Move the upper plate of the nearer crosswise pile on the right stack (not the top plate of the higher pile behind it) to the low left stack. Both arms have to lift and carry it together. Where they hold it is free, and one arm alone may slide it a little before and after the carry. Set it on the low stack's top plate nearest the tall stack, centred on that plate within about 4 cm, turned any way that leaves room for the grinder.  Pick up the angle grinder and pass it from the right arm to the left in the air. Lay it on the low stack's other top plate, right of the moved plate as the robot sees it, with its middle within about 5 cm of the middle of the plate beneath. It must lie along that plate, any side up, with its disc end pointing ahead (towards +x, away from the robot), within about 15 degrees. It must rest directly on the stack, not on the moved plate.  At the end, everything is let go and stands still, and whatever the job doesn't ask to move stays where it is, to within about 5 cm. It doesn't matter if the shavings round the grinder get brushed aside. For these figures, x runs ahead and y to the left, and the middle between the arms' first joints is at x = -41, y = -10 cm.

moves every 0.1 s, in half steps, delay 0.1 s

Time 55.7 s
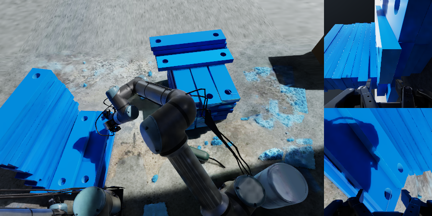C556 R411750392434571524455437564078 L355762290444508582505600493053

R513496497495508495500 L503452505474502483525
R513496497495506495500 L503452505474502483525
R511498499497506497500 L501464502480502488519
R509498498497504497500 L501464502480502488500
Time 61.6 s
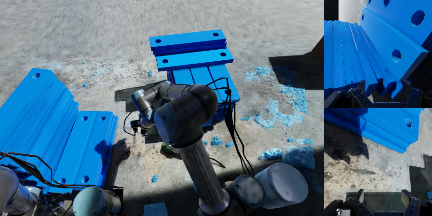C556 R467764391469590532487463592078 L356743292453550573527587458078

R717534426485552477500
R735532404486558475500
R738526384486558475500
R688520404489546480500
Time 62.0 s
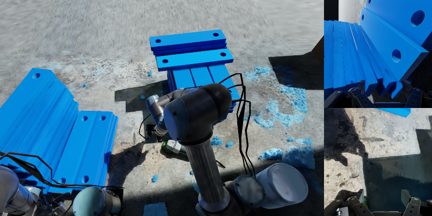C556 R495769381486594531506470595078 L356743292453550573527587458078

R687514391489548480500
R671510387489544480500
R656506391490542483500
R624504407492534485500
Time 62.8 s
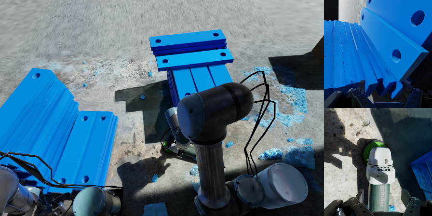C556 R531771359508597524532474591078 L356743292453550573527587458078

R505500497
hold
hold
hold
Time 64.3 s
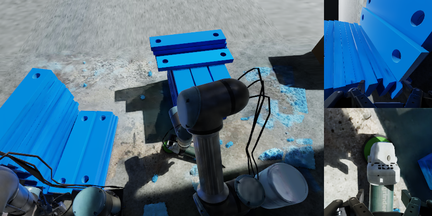C556 R532778360506598517533482593078 L356743292453550573527587458078

R501530504
R501526504
R501524504
R501522504
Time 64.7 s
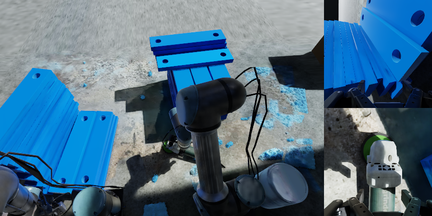C556 R532781360506598517533482593078 L356743292453550573527587458078

R501520504
R501520502
R501518502
R501516502
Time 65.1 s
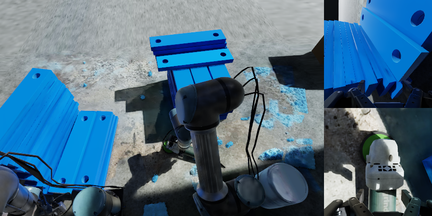C556 R532784361506598517533482593078 L356743292453550573527587458078

R501514502
R501514502
R501512502
R501512502
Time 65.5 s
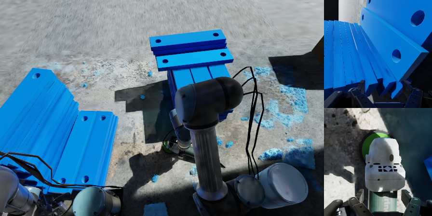C556 R533785361506598517533482593078 L356743292453550573527587458078

R501510502
R499510502
R500510500
R500510500
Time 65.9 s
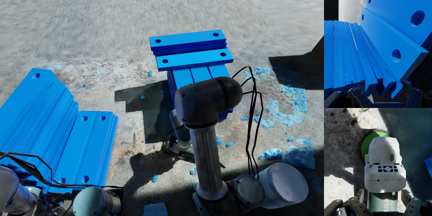C556 R533786361506598517533482593078 L356743292453550573527587458078

R500510500
R499510502
R501510502
R501508502
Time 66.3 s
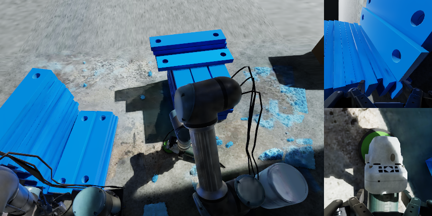C556 R533787362506598517533482593078 L356743292453550573527587458078

R502508501
R500508500
R500506500500500500460
R500506500500500500460
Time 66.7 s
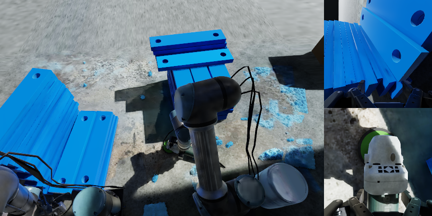C556 R533788362506598517533482593078 L356743292453550573527587458078

R500504500500500500460
hold
R500502500500500500460
R500502500500500500460
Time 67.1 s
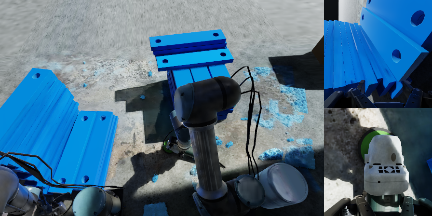C556 R533788362506598517533482593060 L356743292453550573527587458078

R500502500500500500460
R498490499500500500460
R499480498
R496468493
R493460488
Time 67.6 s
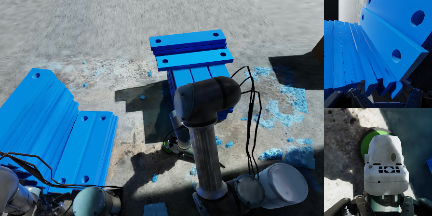C556 R533788362506598517533482593060 L356743292453550573527587458078

R492456483
R491454481
R489454480
R489454480
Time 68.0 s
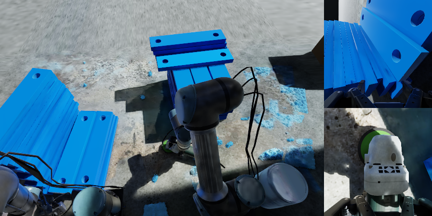C556 R532783360506598517533482593060 L356743292453550573527587458078

R489454480
R489454480
R492464483
R495474488
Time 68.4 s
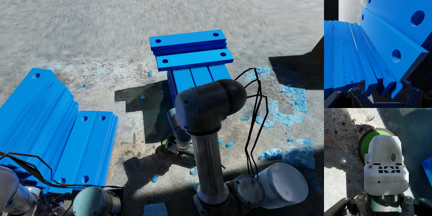C556 R530778358506598517533482593060 L356743292453550573527587458078

R498484493
R499492496
R501494498
hold
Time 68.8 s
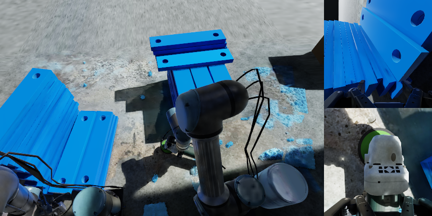C556 R530776357506598517533482593060 L356743292453550573527587458078

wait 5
R497500503499502502490
R490500508499506502490
R482498514499512504490
R473496522497520503490
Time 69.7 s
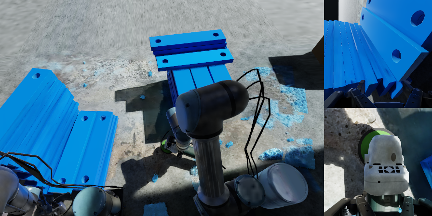C556 R530775357506598516534482592060 L356743292453550573527587458078

R466496526497526505490
R458494532497532505490
R451492536496536507490
R442492540496540507490
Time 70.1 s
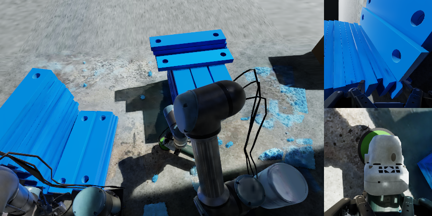C556 R526774360506599515543484589060 L356743292453550573527587458078

R435490542496546507490
R428486543494550507490
R422484543494554509490
R416482544494558509490
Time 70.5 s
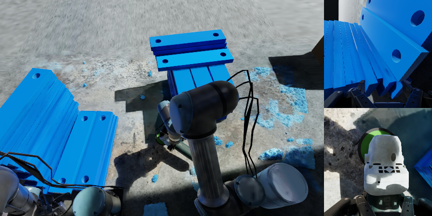C556 R519773365505599512559487580060 L356743292453550573527587458078

R410478542494562507490
R406476541492564506490
R401474537493568504490
R398472533493570504490
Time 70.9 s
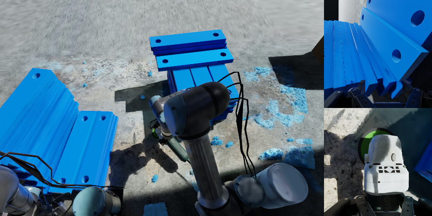C556 R508770370505600508578491562060 L356743292453550573527587458078

R395468530493572504490
R392466523493572502490
R391464518491574502490
R391462512492574500490
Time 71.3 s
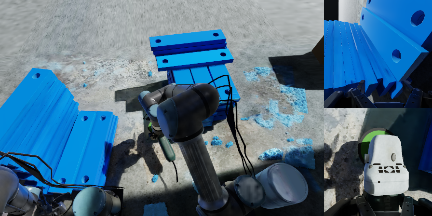C556 R496766374505600504593494537060 L356743292453550573527587458078

R390460508492574498490
R392460502493574496490
R393458496493574496490
R397458491495572495490
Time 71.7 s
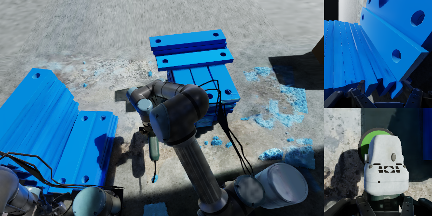C556 R483761375506600499600494507060 L356743292453550573527587458078

R400456486495572495490
R404456480496570493490
R409456476496568493490
R414458473496564493490
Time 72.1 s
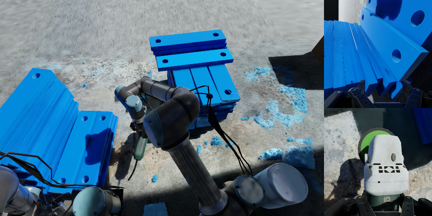C556 R471756374508600495597491477060 L356743292453550573527587458078

R421460470496562493490
R425462470498558491490
R432464467498554491490
R438466469498550491490
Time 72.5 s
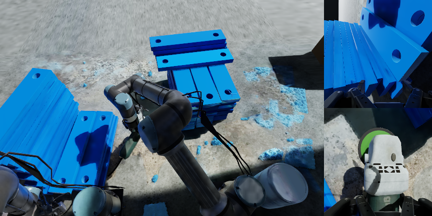C556 R461751371509599492587488453060 L356743292453550573527587458078

R446468469498544491490
R452472470498540493490
R460476473498534493490
R467480477499528496490
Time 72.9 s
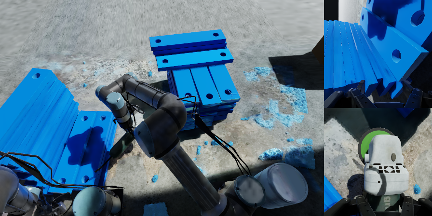C556 R455747367511599489576484437060 L356743292453550573527587458078

R474484481499522496490
R481490487499516498490
R486494490499510498490
R491498494500506500490
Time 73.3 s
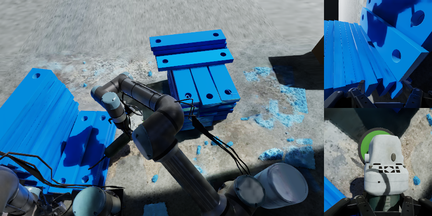C556 R451745365512599488569483430060 L356743292453550573527587458078

R495500497
R497502497
hold
hold
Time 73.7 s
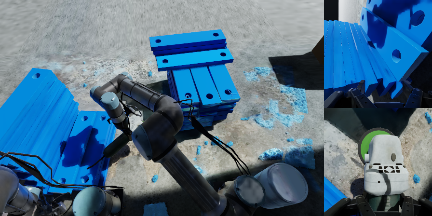C556 R451744365512598488568483429060 L356743292453550573527587458078

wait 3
L501500504498502499500
L504498516495510503500
L507498535492520508500
L513496559486534515500
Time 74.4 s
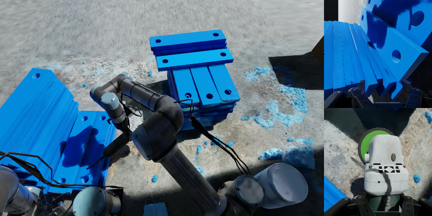C556 R451745364512599488568483429060 L356743293453550573526587457078

L519494584482548522500
L532492606478562529500
L543490625476574537500
L559488642473586545500
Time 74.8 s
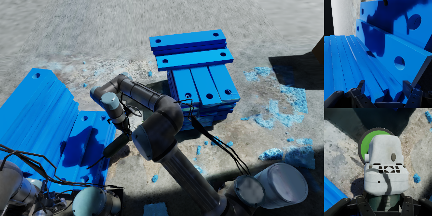C556 R451745364512599487568483429060 L358742300461552576514585449078

L576486655474598551500
L596486665474608557500
L617484666477616562500
L636482665480622567500
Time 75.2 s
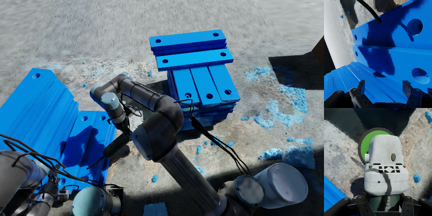C556 R451745364512599487568483429060 L366741320483556581472577442078

L657480656485626571500
L672480646491630572500
L685478629497632572500
L693478612504632571500
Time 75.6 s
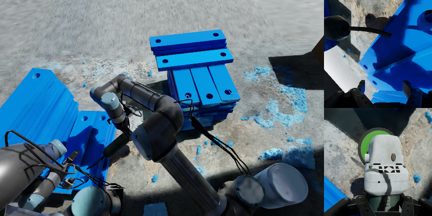C556 R451745364512599488568483429060 L384738339509561579427558464078

L699478593508630569500
L698476574511626565500
L693478554515620560500
L683478537518612555500
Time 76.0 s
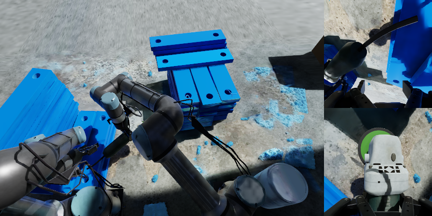C556 R451745364512599488568483429060 L407736351532565569406533512078

L668480522520604549500
L650482511520592541500
L628484503518578534500
L602486498516564527500
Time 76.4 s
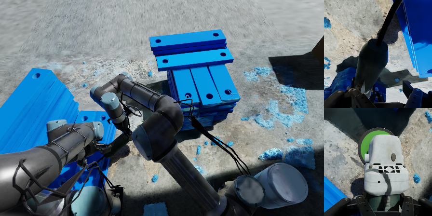C556 R451744364512599488568483429060 L428734355546569556416512554078

L573490497511546520500
L546494498507530512500
L527496499504516507500
L515498500503508503500
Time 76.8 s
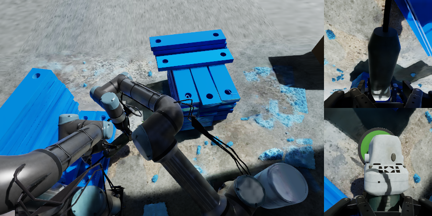C556 R451744364512599488568483429060 L438732355551571549429502571078

L508498500
hold
hold
hold
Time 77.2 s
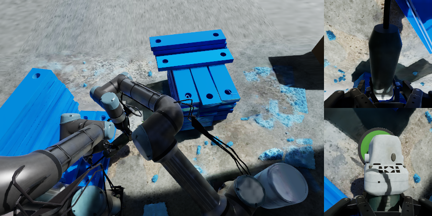C556 R451744364512599488568483429060 L439732355552571549431500573078

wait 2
L505508505
L511518511
L510518509
L513522512
L515524512
